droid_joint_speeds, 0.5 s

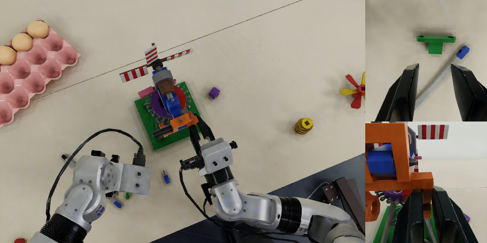R joints -29 -23 50 -19 25 7 -60, 327 -36 134, 100 6 4, 6 -100 0, 8. L joints -73 62 -70 -5 0 19 -71, 276 149 53, -3 -10 -99, -90 43 -1, 33. Camera 141 53 829, 26 -9 -96, -33 -94 0

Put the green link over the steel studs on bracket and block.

[0.00, 0.00, 0.00, 0.00, 0.00, 0.00, 0.00, 1.00, -0.06, 0.00, -0.12, 0.02, -0.04, -0.02, 0.06, 0.61]
